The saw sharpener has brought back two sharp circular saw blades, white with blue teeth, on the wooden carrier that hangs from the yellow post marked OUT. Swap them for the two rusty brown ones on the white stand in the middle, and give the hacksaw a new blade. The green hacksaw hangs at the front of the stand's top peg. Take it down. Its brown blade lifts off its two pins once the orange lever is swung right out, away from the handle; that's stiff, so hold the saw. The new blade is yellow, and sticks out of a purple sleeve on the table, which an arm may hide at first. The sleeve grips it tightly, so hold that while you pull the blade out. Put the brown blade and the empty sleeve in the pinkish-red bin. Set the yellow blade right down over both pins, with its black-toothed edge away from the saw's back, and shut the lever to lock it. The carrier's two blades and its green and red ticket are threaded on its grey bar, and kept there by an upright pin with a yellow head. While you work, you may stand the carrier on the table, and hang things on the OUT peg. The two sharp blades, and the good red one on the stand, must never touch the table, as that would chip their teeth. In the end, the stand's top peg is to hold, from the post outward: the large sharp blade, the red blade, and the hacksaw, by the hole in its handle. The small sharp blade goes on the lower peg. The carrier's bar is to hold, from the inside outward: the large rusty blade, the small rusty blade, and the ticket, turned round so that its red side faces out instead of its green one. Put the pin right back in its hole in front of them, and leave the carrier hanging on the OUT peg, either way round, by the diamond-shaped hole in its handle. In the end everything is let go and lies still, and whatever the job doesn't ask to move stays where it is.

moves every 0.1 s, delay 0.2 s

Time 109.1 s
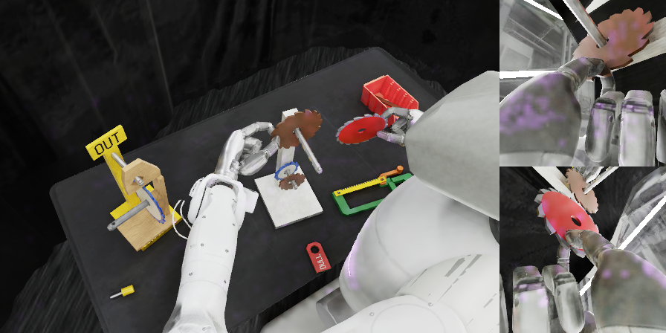C556 R576678399401506489512507401002e691649360 L515665383590501544456509589002e482652263

L507500478e502502478
L507500477e503501477
L507502477
L506501477
L507500477
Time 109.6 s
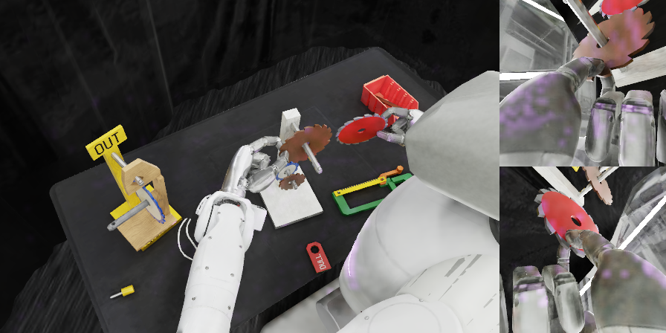C556 R576678399401506489512507401002e691649360 L519665371590501544456510589002e482650253

L507500477
L507500477
L507500477
L507500477
L508503482501502500500
